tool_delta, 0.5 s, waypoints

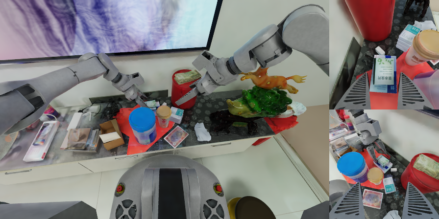R 96 431 439, -48 82 32, 56 0 83, 119. L -112 611 547, 47 87 12, 25 0 -97, 84. Base. Head 0 51. Camera 705, 0 78 63, 100 0 0

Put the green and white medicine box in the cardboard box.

R500500500500500500500 L493501527499501498499 B500500500 E500500
